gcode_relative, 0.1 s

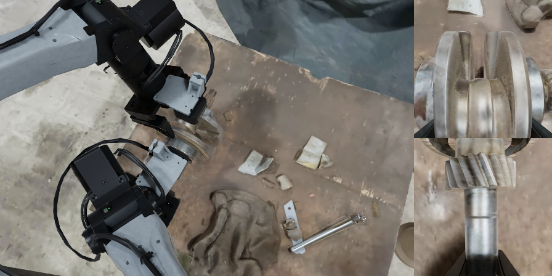R 270 60 56, 43 11 -90, -2 -99 -13, 21. L 401 80 109, 0 -45 -89, -100 3 -2, 59. Camera 149 -101 704, 37 18 -91, 43 -90 0

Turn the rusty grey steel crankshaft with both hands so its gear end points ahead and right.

T1 G91 G1 X-1.4 Y-7.6 Z0.3 A0.2 B0.0 C4.1 S15.1
T2 G91 G1 X-5.0 Y1.0 Z-0.6 A0.0 B-0.2 C4.2 S18.4
